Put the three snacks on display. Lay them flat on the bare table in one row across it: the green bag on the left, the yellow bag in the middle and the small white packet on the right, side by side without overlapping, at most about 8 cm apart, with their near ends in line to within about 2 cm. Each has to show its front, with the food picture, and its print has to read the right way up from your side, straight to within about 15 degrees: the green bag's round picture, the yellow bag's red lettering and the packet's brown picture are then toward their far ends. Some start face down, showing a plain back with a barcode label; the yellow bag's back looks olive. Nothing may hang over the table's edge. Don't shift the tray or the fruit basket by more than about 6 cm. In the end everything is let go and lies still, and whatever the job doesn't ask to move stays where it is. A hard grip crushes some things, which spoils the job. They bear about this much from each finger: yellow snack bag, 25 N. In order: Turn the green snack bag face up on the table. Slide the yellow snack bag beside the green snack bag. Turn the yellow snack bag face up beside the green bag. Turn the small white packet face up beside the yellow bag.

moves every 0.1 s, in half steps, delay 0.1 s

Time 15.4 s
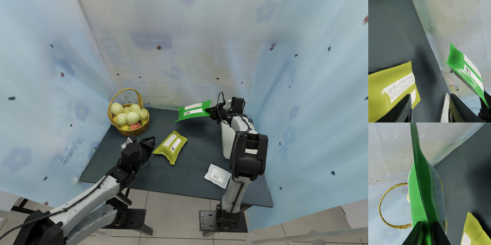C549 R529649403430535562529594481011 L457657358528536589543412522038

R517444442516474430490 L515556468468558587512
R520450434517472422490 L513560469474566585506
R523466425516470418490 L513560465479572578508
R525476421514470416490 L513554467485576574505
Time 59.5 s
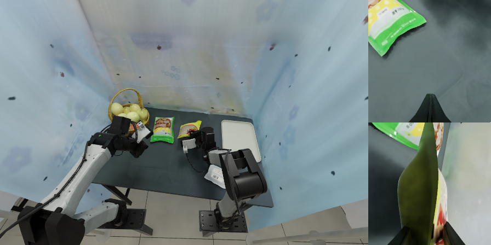C549 R507676381456540580487409539027 L452654346540582540571499430000

R488524521535502505500
R489508513526502504500
R493496509520502502500
R496488504514502503500
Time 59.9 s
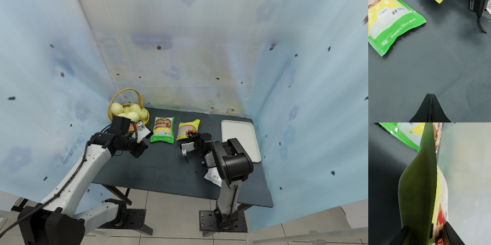C549 R505681384455530584488405528027 L452654346540582540571499430000

R496488504512502503500
R496488504512502503500
R496488504512502503500
R497488506512500503500
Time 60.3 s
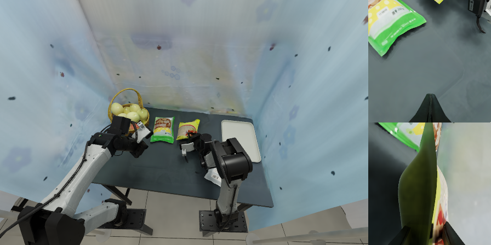C549 R505682384456529585489404527027 L452654346540582540571499430000

R499486506510500503500
R498484504510500501500
R498482504508500501500
R498484504506500501500
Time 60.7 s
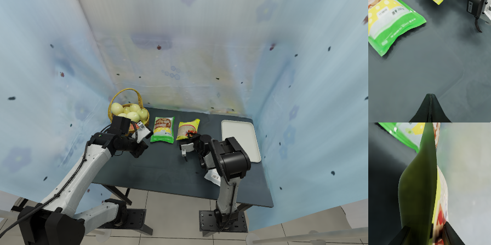C549 R505682384456527586489404525027 L452654346540582540571499430000

R498488504
R498492502
R500494502
R500496502
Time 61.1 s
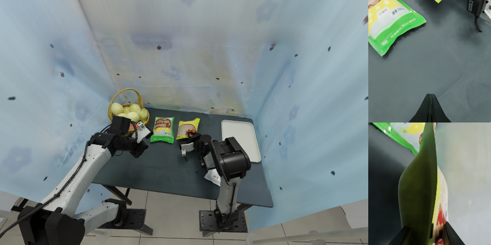C549 R505681384456525586489403523027 L452654346540582540571499430000

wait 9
R502508502500500504500
R506518503499500508500
R509528505497502512500
R508534503495502513500
R509528505497500512500
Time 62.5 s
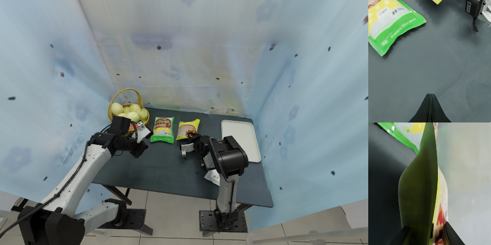C549 R505683385456525586492403523027 L452654346540582540571499430000

R508528503497500508500
R506526503494498503500
R502526504494498499500
R500526504491498495514
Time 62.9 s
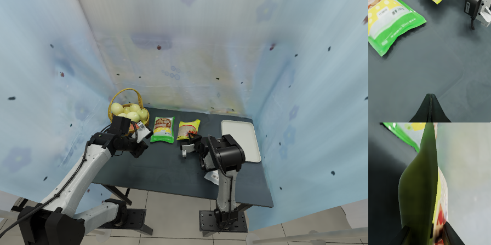C549 R506685385456522587495403522027 L452654346540582540571499430000

R500530504491496493507
R500534504489496489515
R498540502487496487510
R498546500487496487521
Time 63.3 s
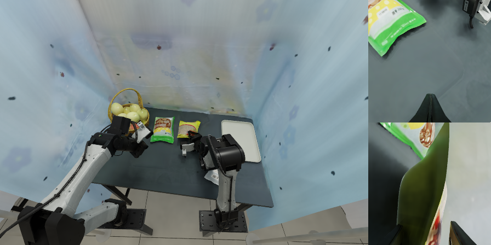C549 R506684387456521587494402521043 L452654346540582540571499430000

R500548498485496485514
R502548498485496487507
R502546498485498489500
R502542496485498493500
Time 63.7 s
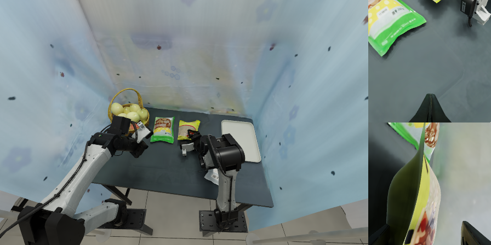C549 R506685388456523587490403521060 L452654346540582540571499430000

R501542494485498493500
R503542494485498493500
R503542494485498493500
R501538494485498495500
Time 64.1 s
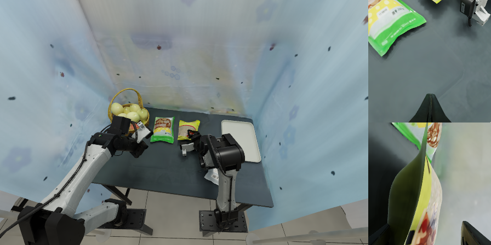C549 R506686387456525586489403522060 L452654346540582540571499430000

R499526494490498497500
R500514496
R500504498
hold
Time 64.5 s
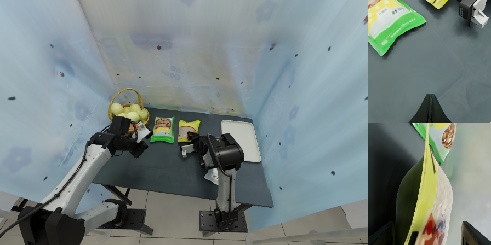C549 R506690387456530585486405527060 L452654346540582540571499430000

hold
hold
hold
R504496502487506515500
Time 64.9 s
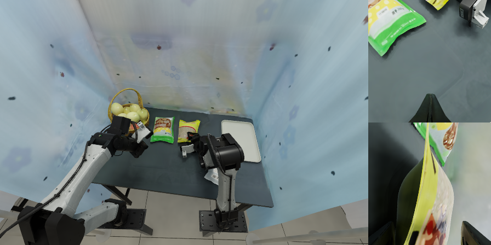C549 R506690387455531584486405527060 L452654346540583540571499430000

R506496499473514529500
R502494478470514527500
R497496452469512517500
R493496430472506503500
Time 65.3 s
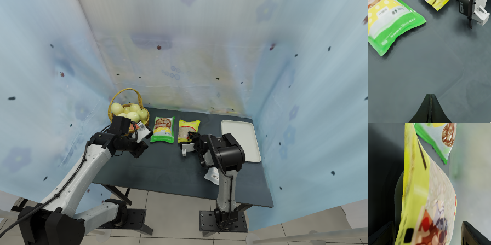C549 R506690386456534583495407536060 L452654346540583540571499430000

R488496417477504490500
R489470431475504488500
R497448448473506487500
R516438456464520497500
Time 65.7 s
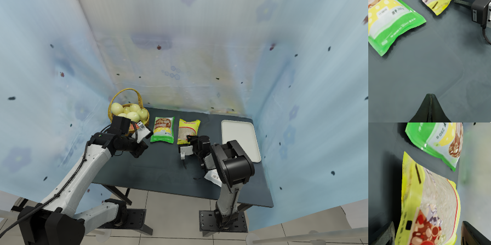C549 R503686377455543578493411545060 L452654346540583540571499430000

R524442458457534508500
R539470442440558528500
R551492427428578543500
R563502420421594554500
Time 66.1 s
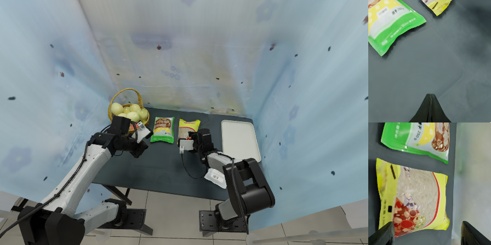C549 R506674372463553576507420559060 L452654346540583540571499430000

R569498417419604560500
R570494415421608562500 L502502500
R572494411424610563500 L504502500
R574498407424612563500 L548510495498508502500
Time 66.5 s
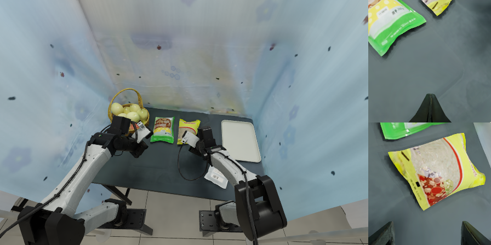C549 R513671363476571566555454570060 L452654346540583540571499430000

R575498404421612562500 L590518492496514502500
R577498396432606571500 L624526490496516504500
R576496386443602582500 L629532502498512504500
R573500377454600591500 L628528512502506502500
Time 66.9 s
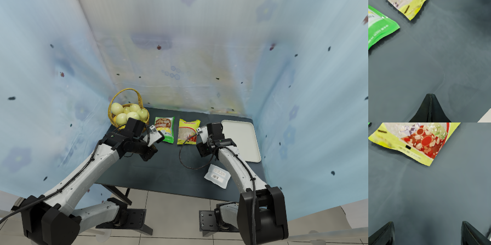C549 R526669353483584551593497536060 L467657341543585531561498421000

R562510374459594596500 L628520520504504502500
R550524373459588600500 L633516524508504499500
R543526377463584602500 L641508527510506497500
R531524387468582604500 L643510525510504495500
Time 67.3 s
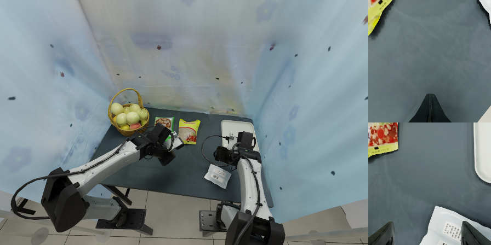C549 R544669338474582551589540480060 L486665338541588522553497415000

R522524391474580605500 L643516525510504495500
R500534412492546589495 L643526521508502495500
R481548427509516573495 L642532519508502497500
R464556443525492556500 L644536517508504497500
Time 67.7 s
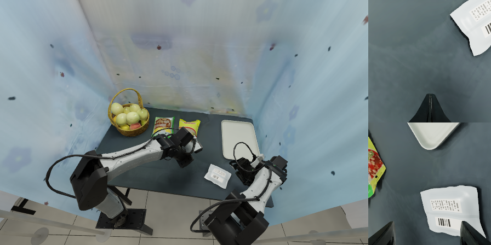C549 R557673324465573559547568443057 L506672336540590518546497411000

R464554455538486543500 L646538514508504497500
R463530471535486527500 L626540514506502495500
R459504488525486514500 L604542514506500495500
R460484498519488506500 L576546515506496495500
